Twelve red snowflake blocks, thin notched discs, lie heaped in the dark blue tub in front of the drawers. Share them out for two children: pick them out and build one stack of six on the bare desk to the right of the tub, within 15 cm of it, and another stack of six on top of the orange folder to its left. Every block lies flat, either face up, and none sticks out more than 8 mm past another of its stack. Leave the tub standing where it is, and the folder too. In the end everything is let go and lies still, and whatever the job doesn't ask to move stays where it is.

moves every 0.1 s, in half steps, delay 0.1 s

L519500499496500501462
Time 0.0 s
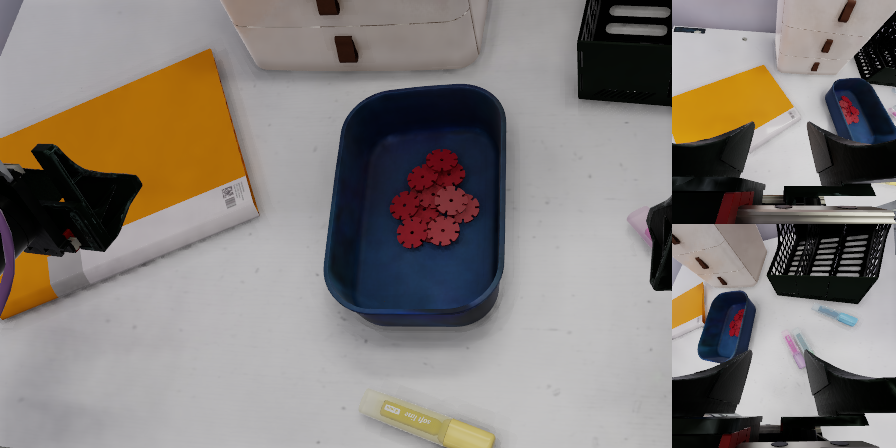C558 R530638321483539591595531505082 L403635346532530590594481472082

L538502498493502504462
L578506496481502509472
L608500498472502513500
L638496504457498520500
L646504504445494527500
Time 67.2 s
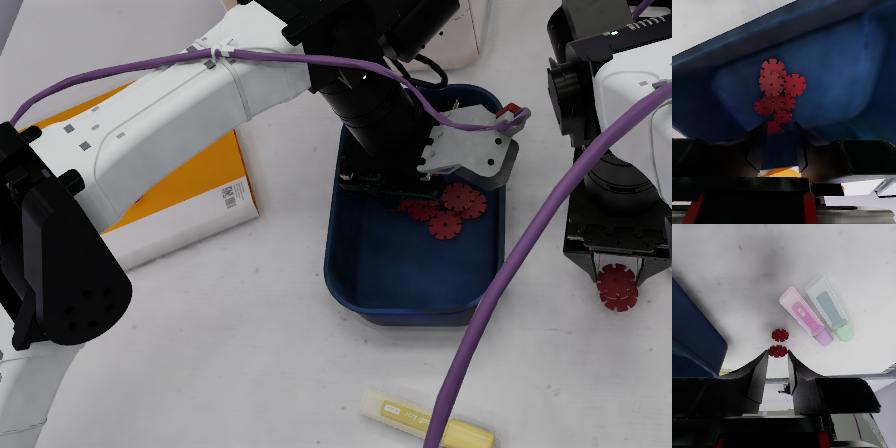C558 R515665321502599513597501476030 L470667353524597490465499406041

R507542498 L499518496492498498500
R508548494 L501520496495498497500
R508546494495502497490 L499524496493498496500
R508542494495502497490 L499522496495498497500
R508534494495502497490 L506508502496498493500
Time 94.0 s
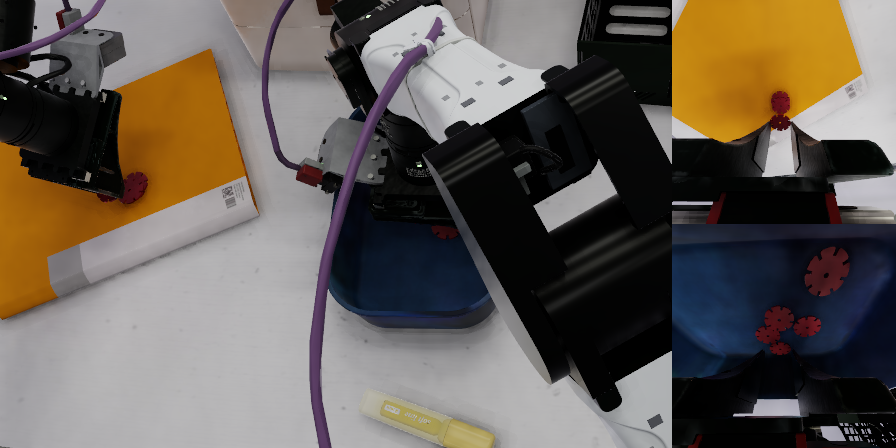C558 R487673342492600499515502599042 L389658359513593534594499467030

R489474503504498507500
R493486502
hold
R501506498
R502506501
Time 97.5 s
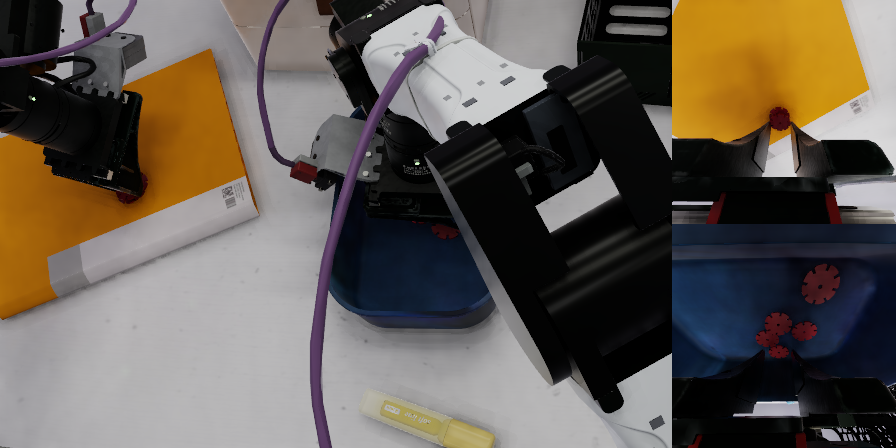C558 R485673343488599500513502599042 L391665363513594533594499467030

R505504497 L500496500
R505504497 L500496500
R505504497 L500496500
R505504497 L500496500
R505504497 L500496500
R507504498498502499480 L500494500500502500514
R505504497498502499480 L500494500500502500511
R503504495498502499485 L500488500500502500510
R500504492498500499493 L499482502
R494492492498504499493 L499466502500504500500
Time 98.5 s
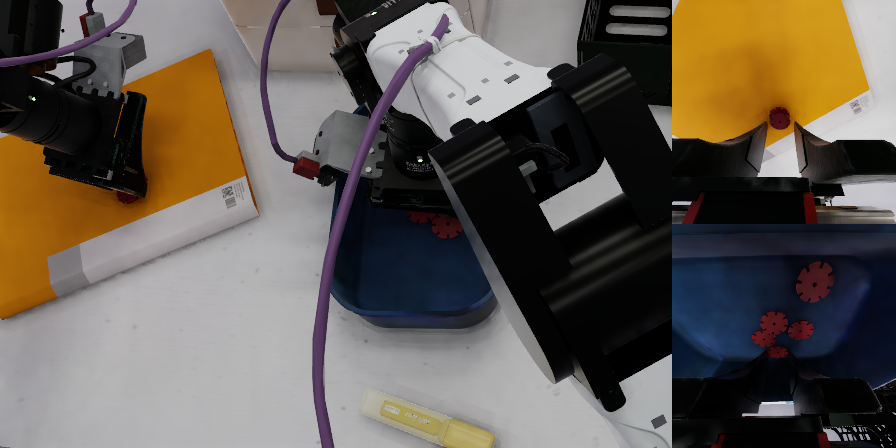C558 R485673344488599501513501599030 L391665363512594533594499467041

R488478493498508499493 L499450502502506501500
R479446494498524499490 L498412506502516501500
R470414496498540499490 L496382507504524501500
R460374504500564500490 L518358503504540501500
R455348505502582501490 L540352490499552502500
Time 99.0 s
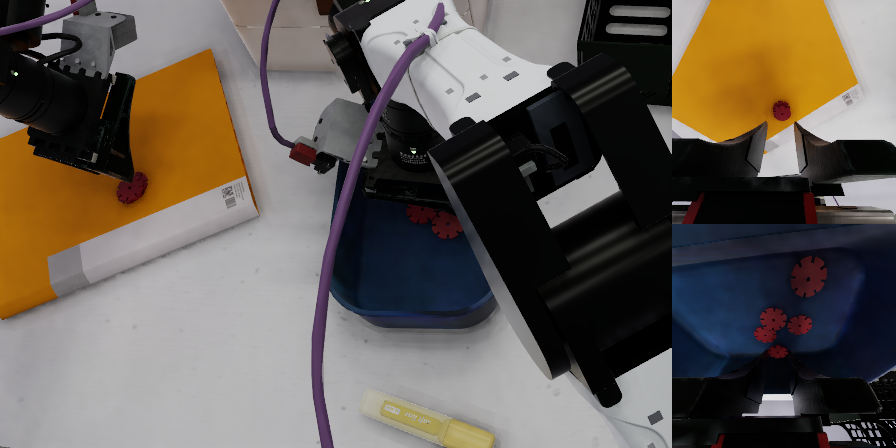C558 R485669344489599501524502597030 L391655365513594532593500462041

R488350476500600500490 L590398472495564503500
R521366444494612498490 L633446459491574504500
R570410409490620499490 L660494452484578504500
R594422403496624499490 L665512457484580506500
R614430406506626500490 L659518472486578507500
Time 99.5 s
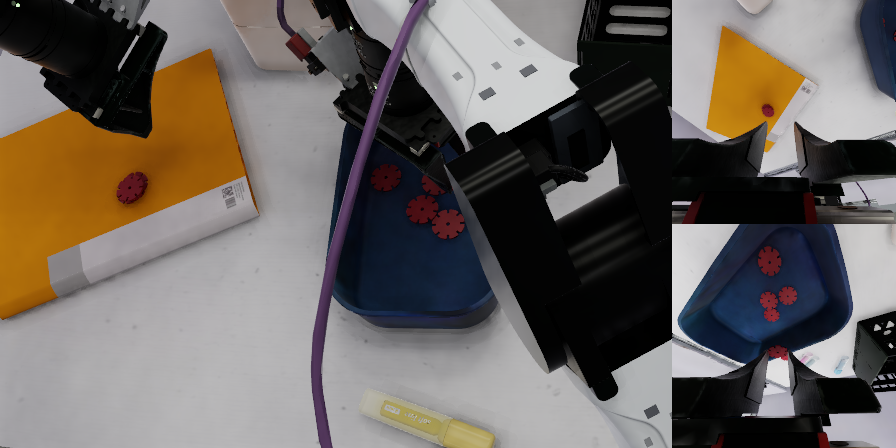C558 R486653339493600501573505568030 L412638364522593529571504430041

R609434432520624501490 L654514475490576508500
R598458443524616502490 L654508475499576502500
R591480448525608500490 L652508472507576498500
R562512463523586500490 L651508470512574493500
R537538479523570500490 L655506477515572490500
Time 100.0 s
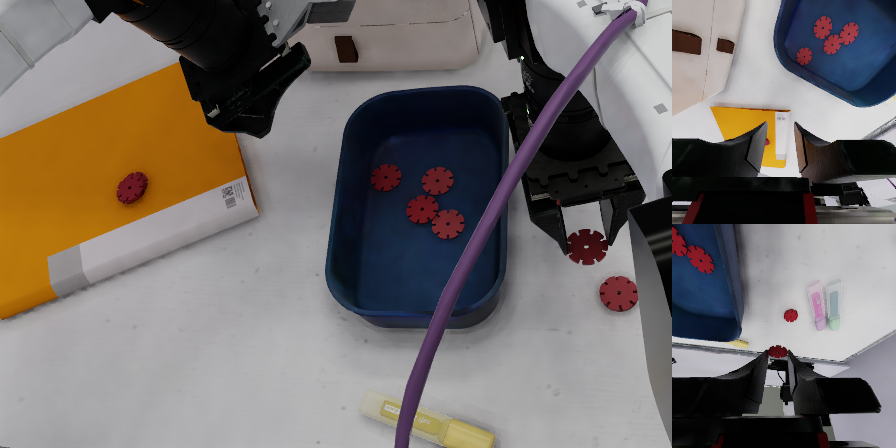C558 R510650320499600501600501502030 L444639361530594517532507406041

R511548505523544500490 L636522501518562488500
R498552524523526500490 L616540523520552487500
R495534540525514500490 L567582522504542499500
R497524543525510500490 L535610516491536512500
R502512540521508499490 L517618507481528518500
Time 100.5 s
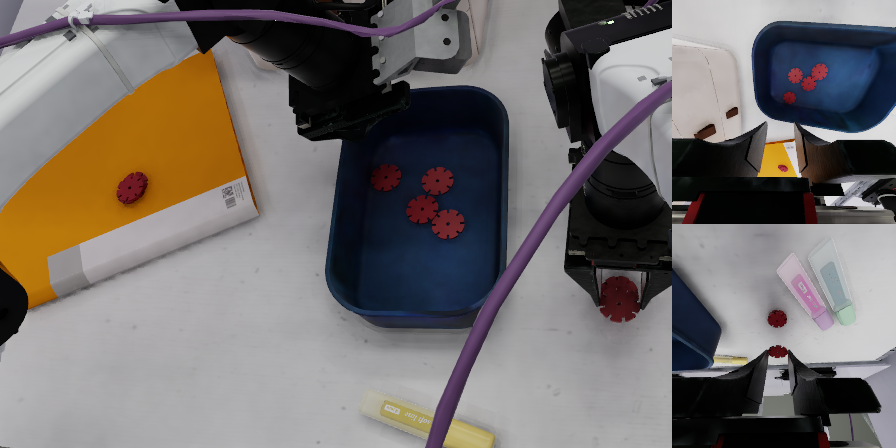C558 R515663315500600503598500479030 L465645360537592514500515401041

R503506534517508498490 L505614495476520519500
R500496531515506500490 L498586485480514511500
R497492526513504499490 L499560481486512505500
R496488522511502499490 L505538483489510503500
R495488519509502498490 L507536483486510505500
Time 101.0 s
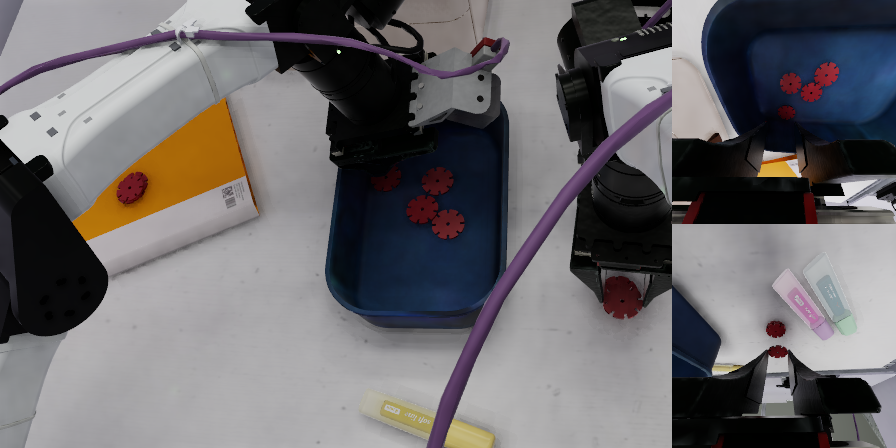C558 R516666317500600507597501477030 L466663361528596504491507401041

R495486517509502498490 L508528486486508505500
R495486517509502498490 L508524486487508503500
R496486515507502498490 L501518482487506503500
R496486515507500498490 L501510482489506501500
R496486514506500500490 L504508485492506500500
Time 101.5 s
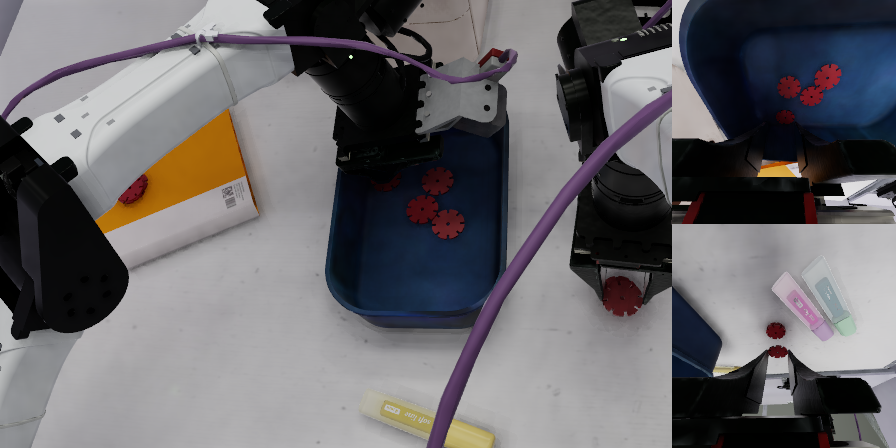C558 R516666317501600508597501475030 L466666361526597501490504401041

R499488512 L506510487492506498500
R497490510 L505510489492506498500
R498492506 L503510490494504498500
R497494503 L502506494
R498496501
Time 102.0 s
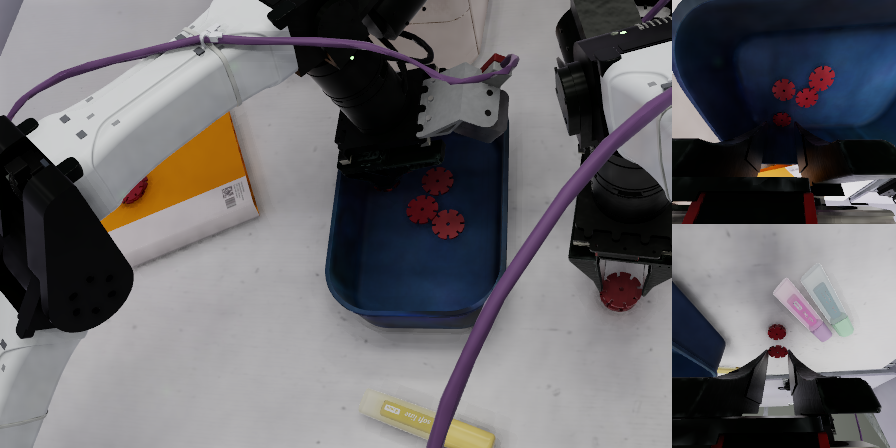C558 R516665319501600510597501475030 L467667360527596497487501401041

hold
hold
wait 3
R503506511504500499490 L491502502499500502500
R506516522507500496490 L484502504499498504500
R507518520507500498490 L485504502
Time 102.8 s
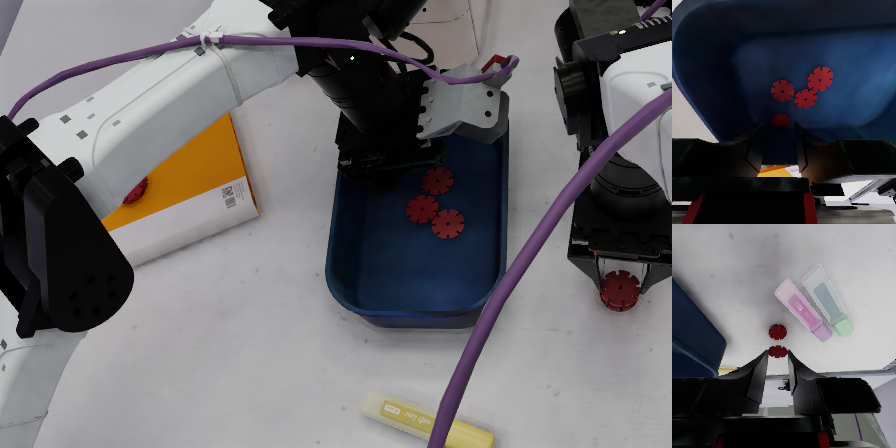C558 R516665320501599511597502475030 L467667359527596497487500401041

R507518514 L485504502
R505526503 L486506505
R507534498 L487506503
R508538494495500497490 L486512505
R507544489493500496490 L486520505
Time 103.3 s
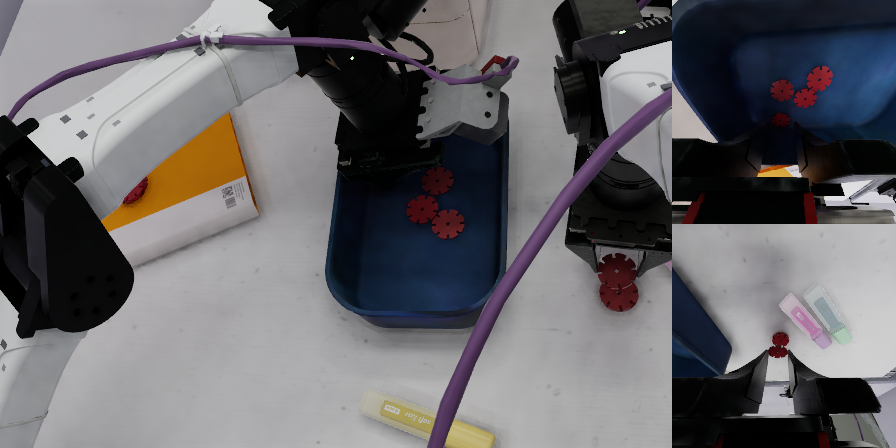C558 R515665323501599517597503475030 L467667359527596496487500401041

R509546484490500497490 L488522505
R507546483488500497490 L490520508
R507542481488500497490 L493514511
R507538481488500497490 L495512511
R507536481488500497490 L495508511
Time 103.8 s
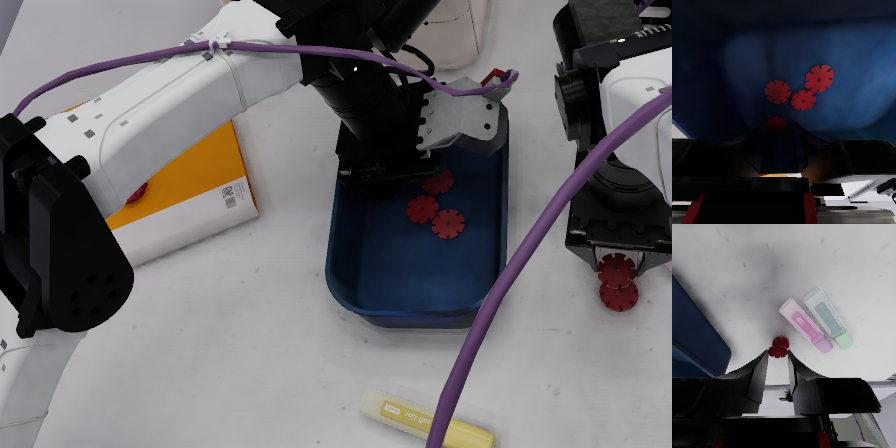C558 R516666324501598518597503475030 L466670358525597495487498401041

R507534481488500497490 L495506511
R508534479488500497490 L495504511
R507530481490500497490 L495504511
R506518487494500498490 L495506511
R503506497 L495504511
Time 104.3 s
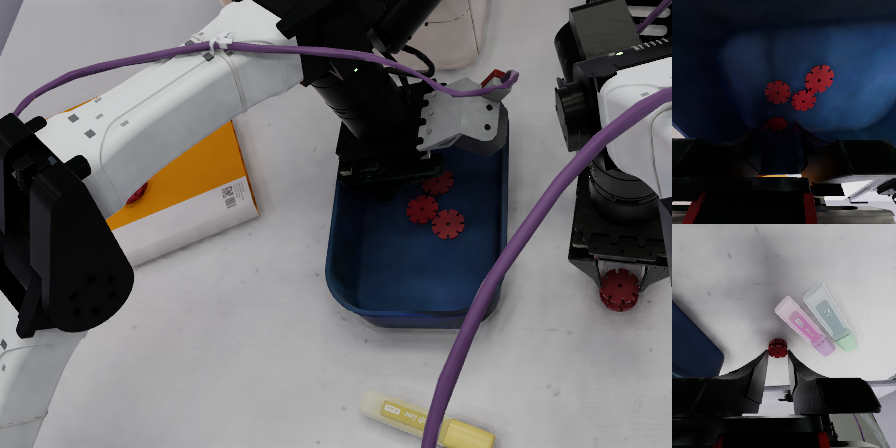C558 R516670322503599514597501475030 L466670358525597495487498401041

L495504511
L497504510
L498504508
L500504506
L500504506
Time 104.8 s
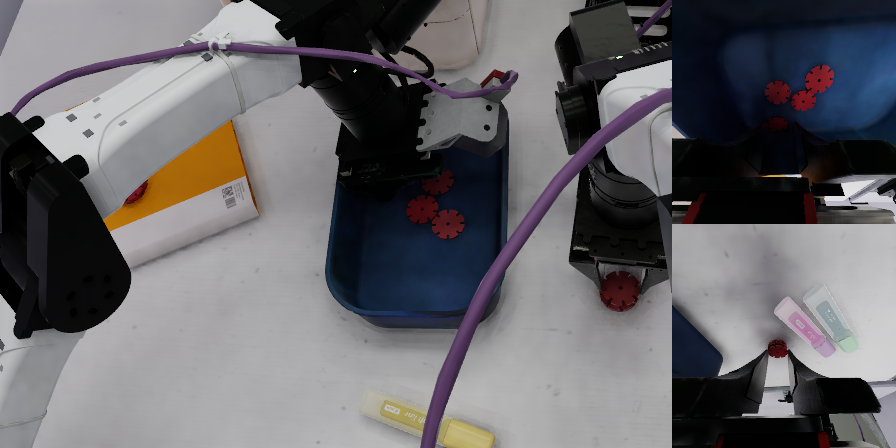C558 R516671322503599514597501475030 L466670358526597495487498401041

L498504506
L498504506
L500504506
L500504506
L500504506
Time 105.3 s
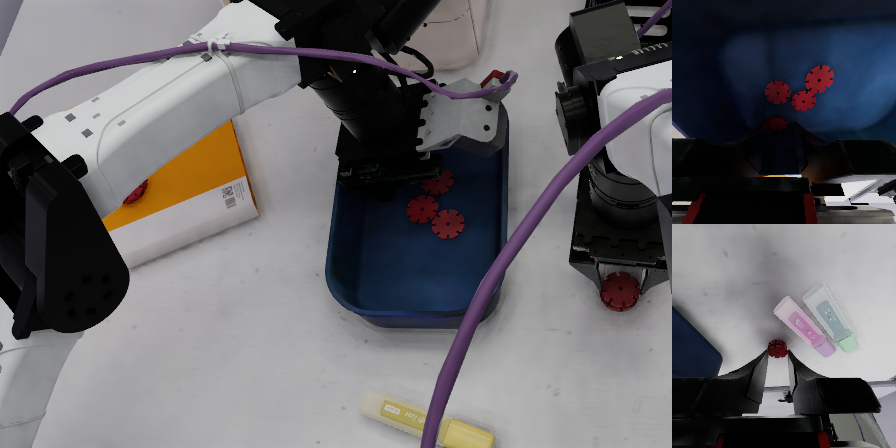C558 R516671322503599514597501475030 L466670358526596495487499401041

L498504506
L498504506
L500498506
L500494506
L500494508
L501494511
L501498511
L501500511
L499502510
L499504510
L499504510
L500504508
L499504510
L499504510
L500504508
L497504505
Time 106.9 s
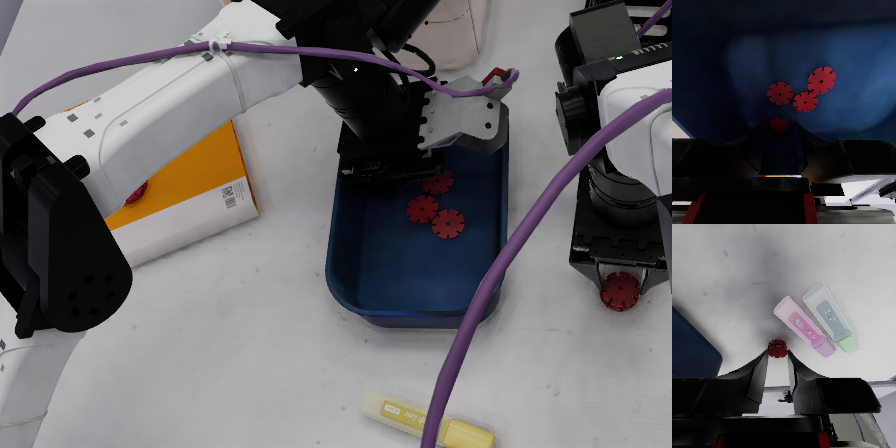C558 R516671322503599514597501475030 L467670359526596496486499401041

L495504503
L495504503
L495504503
L495504503
L495504503
L495504503
L496504501
L498504501
L498504501
L498504501
L498504501
L498504499
L498504499
L498504499
L498504499
hold
L496498499
L496494499
L494494500
L492496500
L492500500
L494504498
L494504498
L494504498
L494504498
L494504498
L494504498
L494504498
L494504498
L494504498
L494504498
L492504498
L494504498
L494504498
L494504498
L494496498
L496486499
L494484500
L494480500
L492480498
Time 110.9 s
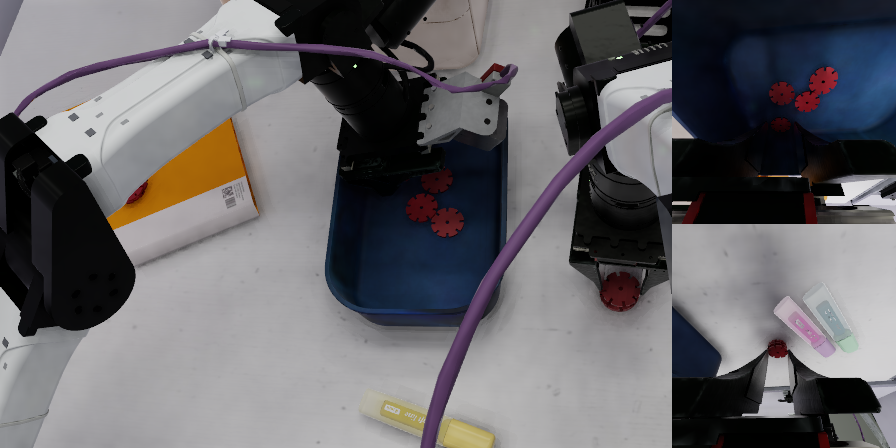C558 R516671322503599514597501475030 L466670360527596496487500401041

L493482494
L496484491
L497486489
L499492489
L499496489
L499500489
L499504489
L499504489
L499504489
L499502489
L499504489
L499504489
L499504489
L499502489
L499504489
L499504489
L499504489
L499504489
L499504489
L499504489
R499500502500500500514 L499504489498502501481
R499500502500500500513 L499504489498502501481
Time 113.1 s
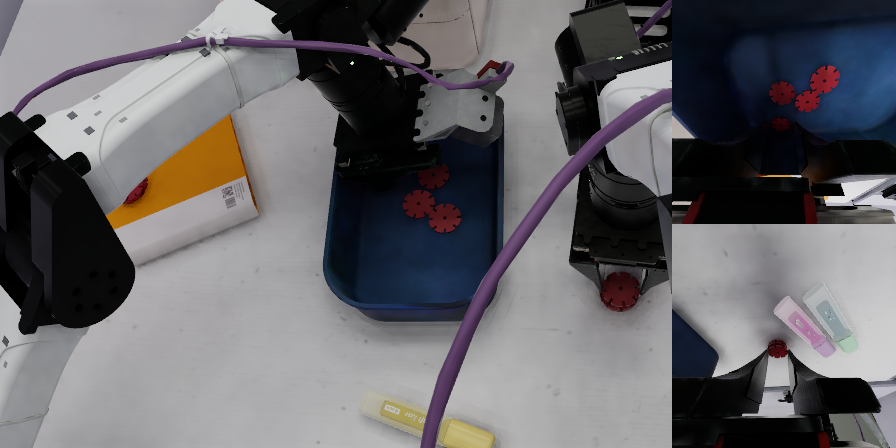C558 R516671322503599514597501475030 L466670361526596497487500401039

R499500502500500500511 L501502490498502499486
L502502494500502500493
L502502494500502500493
L502502494500502500493
L502502494
L502502494
L502502494
L502502494
L502502494
L502502494
L502502494
L502502494
L502502494
L502502494
L502502494
L502502494
L502502494
R499494502 L502500494
R500488500 L502498494
R500488500 L502490494
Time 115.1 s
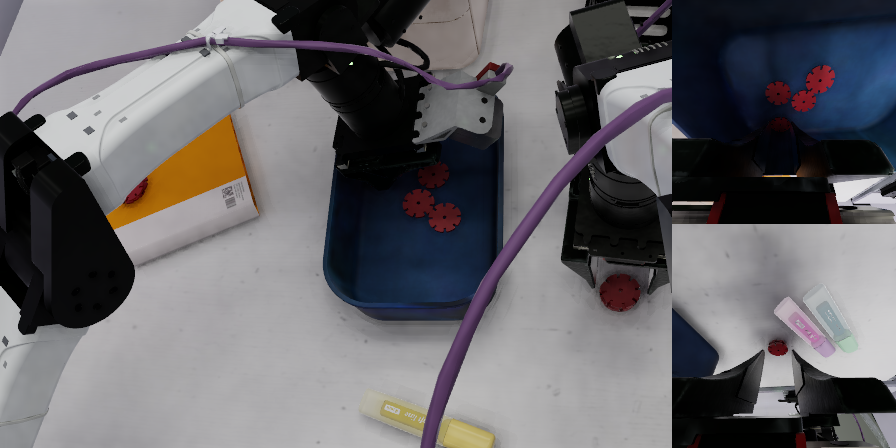C558 R516671322503599514597501475042 L465670360526596496487499401030

R501492498 L502484494
R501494496 L506466493505498495490
R502496494 L511448490508494492490
R499484496498498499500 L517404490512482487490
R499474496 L523360492513468483490
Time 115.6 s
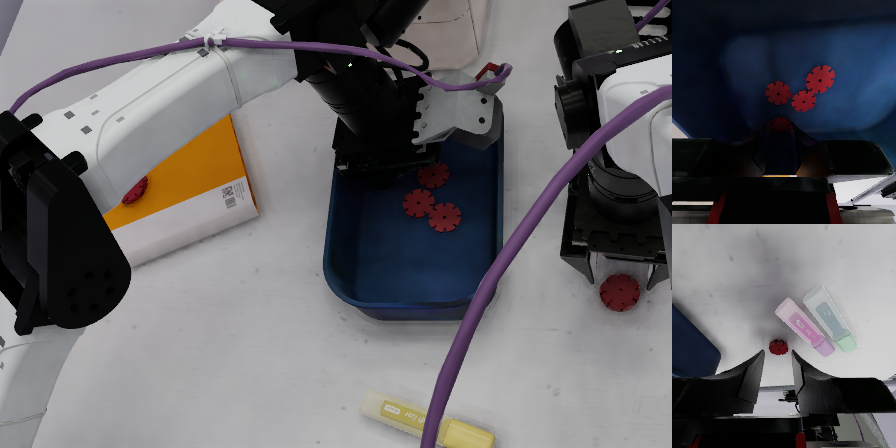C558 R516670322503599514597501475042 L465670361526596497487500401030

R497446497500490500500 L508312494514448477490
R497426497500486500500 L493264496516432471490
R493400496500478500500 L433284480508418477490
R491384494500472500500 L378326467497406487490
R470390496496466499500 L330388453484400498490
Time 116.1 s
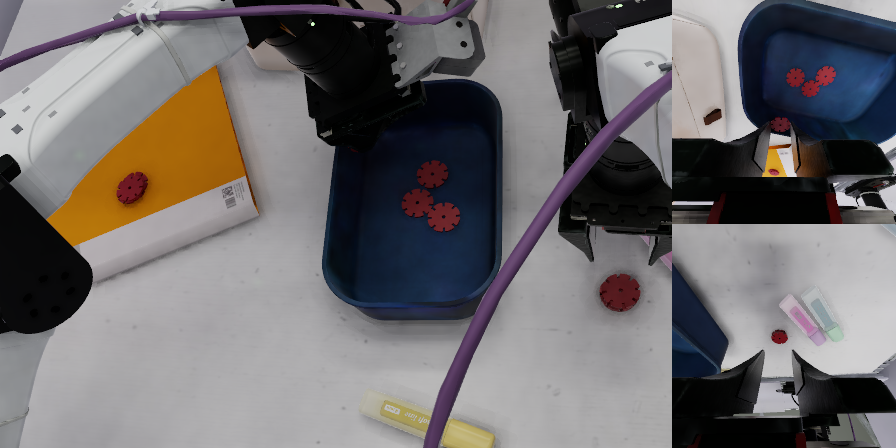C558 R516659325502599516598501480042 L460652362529595511518506402030

R453400498492462500500 L318432453478396504490
R428434506490460499500 L323454465484398500490
R411468514486460498500 L327458472491402495490
R404508520481460495500 L332448494500408492490
R402524526481460495500 L341438522511416490490
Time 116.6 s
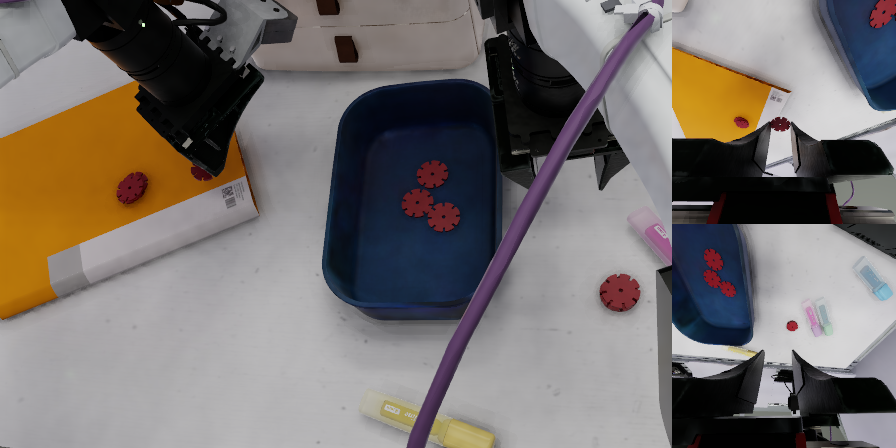C558 R504640331499598520600501504042 L420649357513598512572498431030

R402522532486462496500 L358448537513430489490
R404516534490462497500 L371468532511444490490
R411520538490466497500 L424500513508468492490
R417528540490468497500 L471524500510486492490
R443562534488472497500 L508530494510498492490
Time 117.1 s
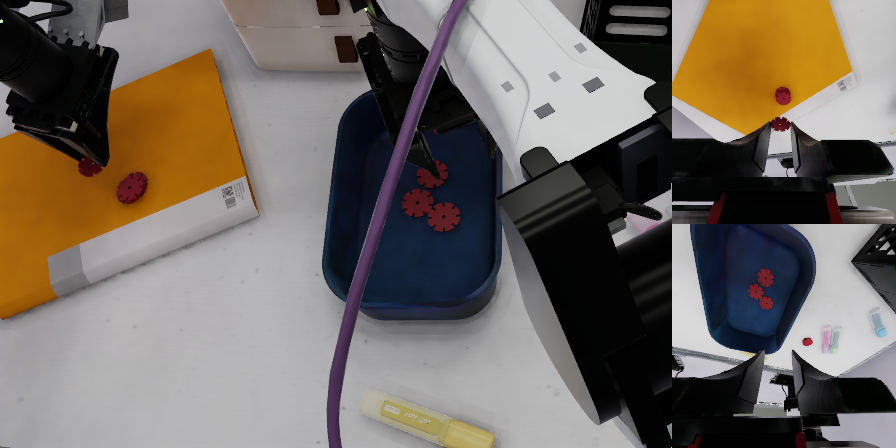C558 R484642341496598517596499527042 L389651363507598517594499466030

R466588528486476496500 L525522498512502493490
R487604509486480496500 L524498511517500492490
R493606504492482500500 L522488512517500492490
R494598498497486503500 L521478508512500493490
R490588497499488504500 L524470502510500492490
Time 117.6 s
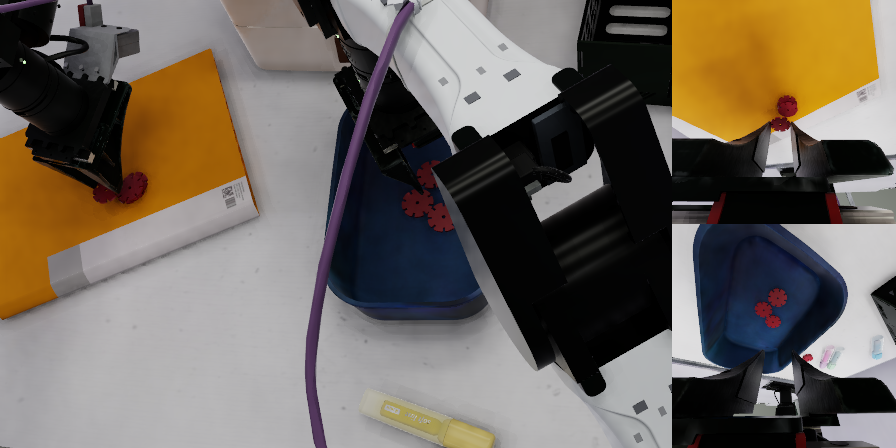C558 R480657344498600510592498539042 L387661362507598518595499467030

R482562504504490507500 L525464500508502492490
R478544506506492508500 L524466496508502494490
R477534502504492507500 L524466494506502493490
R476526496502492507500 L524466494506502493490
R481520493501494504500 L520466493506500493490
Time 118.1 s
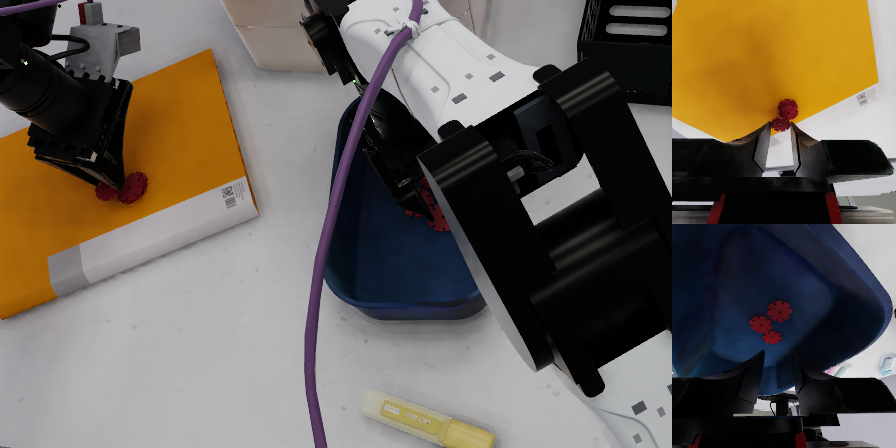C558 R480668344498599510590498543042 L387661363507598520595500467030

R486516492499496504500 L518468494506500493490
R490512491 L516472494503500495490
R492510492 L515486492
R494510492 L508500492
R494510490 L502506494
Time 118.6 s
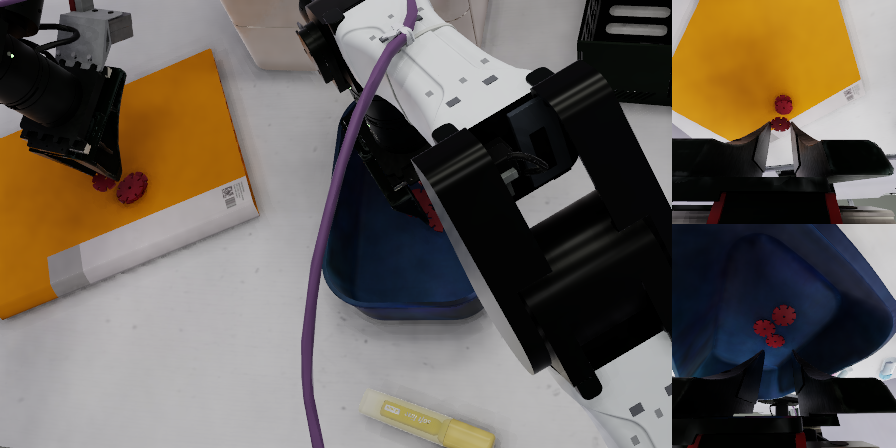C558 R478669344497599511590498544042 L390656363510597523594498467030

R494508490 L498506499
R494506492 L498506501
R495500497 L497506503
R496496501 L497504503
R499496502 L497504503
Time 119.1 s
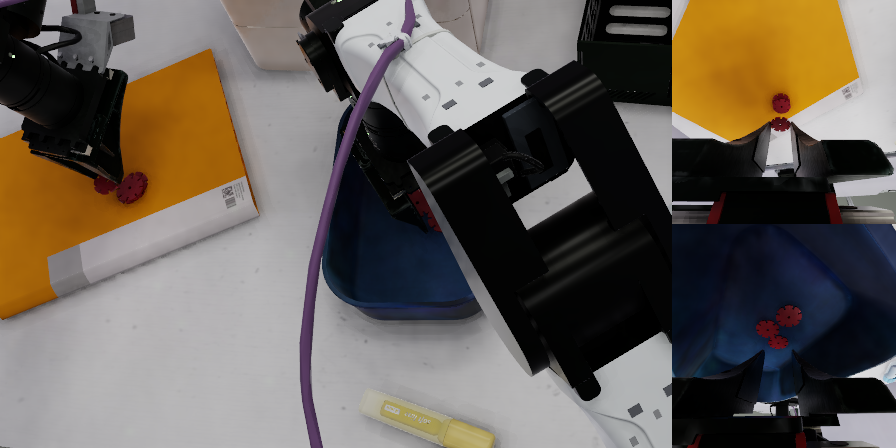C558 R478670343496599510589499545042 L390656362510597522594498467030

R501496502 L497504503
R502496501 L497504503
R501496502 L497504503
R501496502 L498504501
L499504502
L499504502
R502496501
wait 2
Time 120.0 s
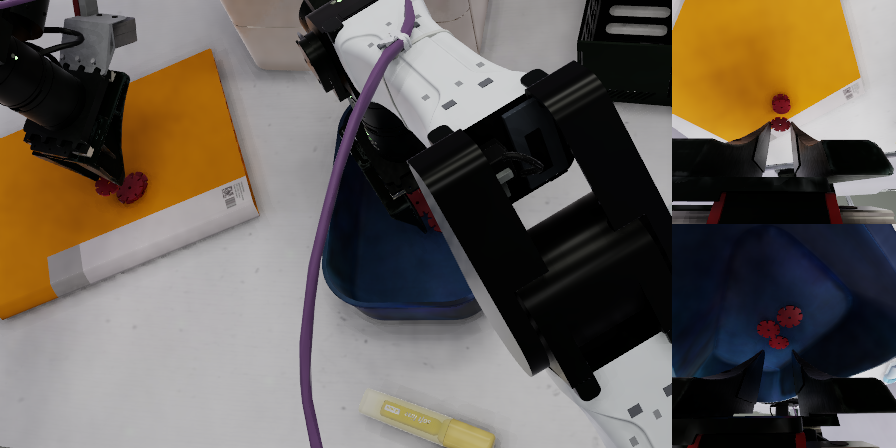C558 R477670343496599510589500545042 L390657362510597522594498467030

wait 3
R502500509499500502505 L507506514506502500490
R502504515498502501505 L512516526511502497490
R500510515 L510516523511502497490
R499520512 L508516517509502498490
R504538501494502498500 L507522504
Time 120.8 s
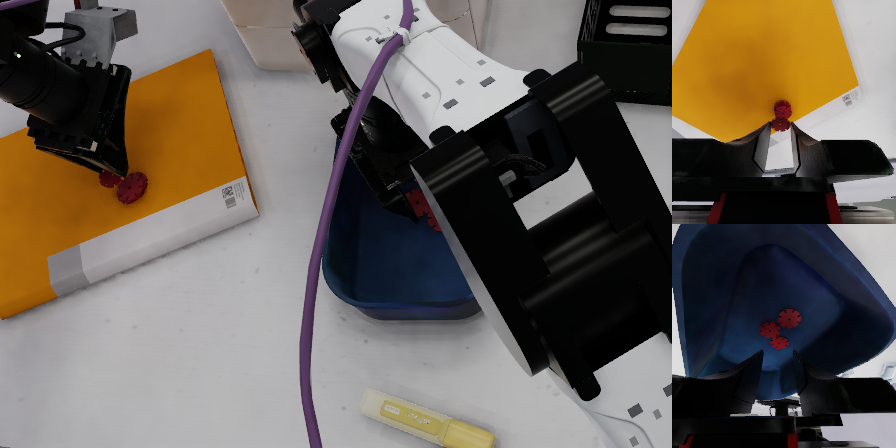C558 R476668345494599512589500545047 L390657365510596525594498467030

R507544498492502498500 L505530497
R507546496492502498500 L506532493
R508548494492502498500 L506534493
R508548494490502497500 L506530493
R507544496492502498500 L506526493
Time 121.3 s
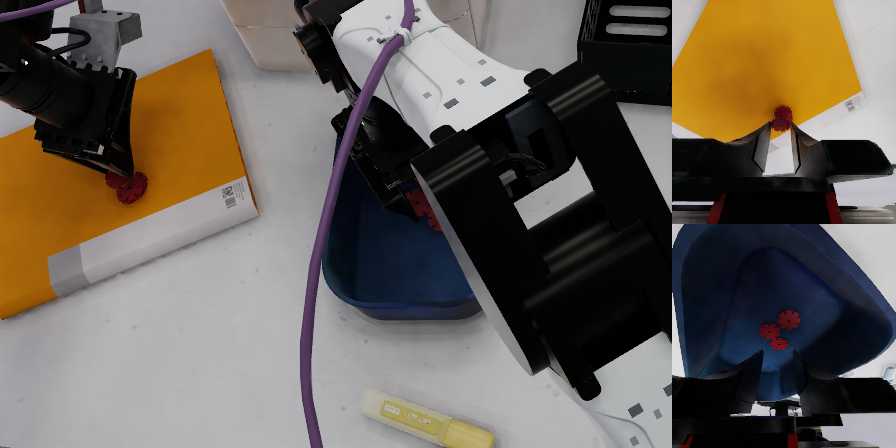C558 R476669345494599512589500545047 L391660366511596527594499467030

R505540497492502498500 L506520493
R505540497492500498500 L506516493
R505540495492500498500 L506516493
R507536496492500498500 L505516491
R505524495 L505516491
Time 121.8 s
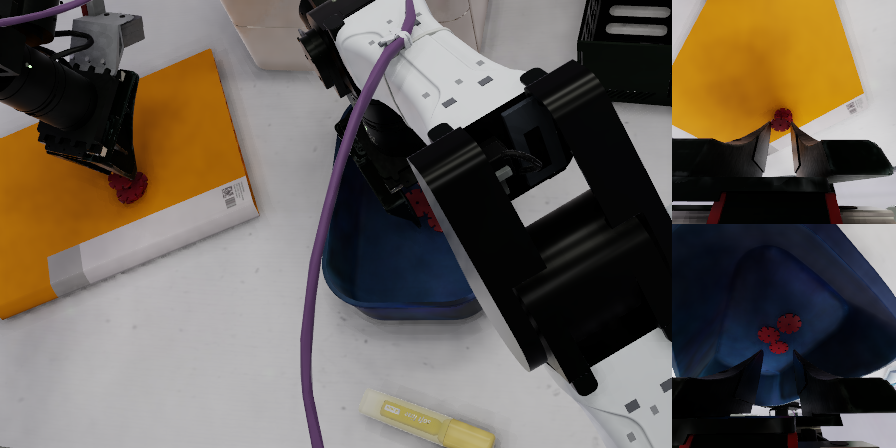C558 R477672345494599511589501545047 L391661366511595528594499467030

R503510497 L505512491
R501506498 L505508495
R501506498 L504502499
R501506498
R501506498
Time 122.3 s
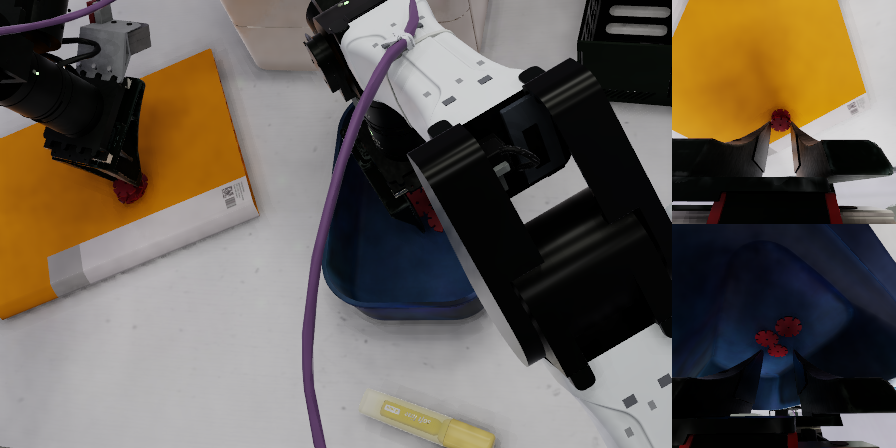C558 R477673345494599509589501545047 L391663365511596527594499466030

R501506498
R501504498
R501504498
R502504499
R501504498
R501504498
R501504498499500498475 L498498499498500499514
R502504499499500498475 L498498499498500499511
R502504499499500498481 L498492499498500499509
R501504498498502499493 L498484499
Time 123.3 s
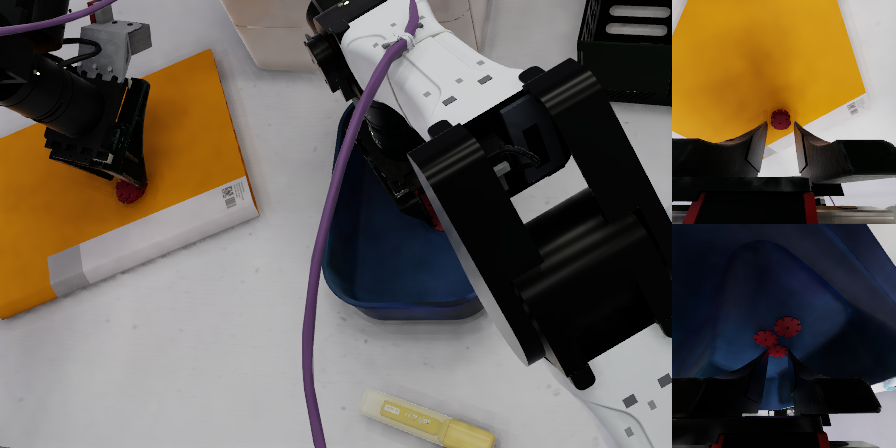C558 R477673345494599509589501546030 L391663365511596526594498466041

R495488497498504499493 L498466499
R491472495498506499493 L499448504
R486434498498514499490 L500406508504504501500
R483394502500522500490 L499370510504506499500
R490346499503536503490 L538364489504510501500
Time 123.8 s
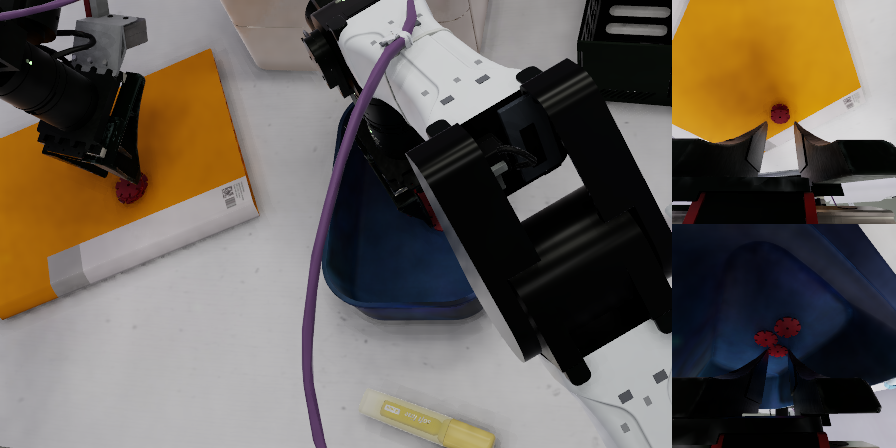C558 R477672345495600508590501543030 L391658365511596524594498466041

R499310487503544503490 L578372463502514501500
R548334451500554500490 L622414429498518501500
R594370418496560499490 L645438413499518502500
R636422385491562495490 L650452420503514503500
R651424400504566499490 L646458433508510502500
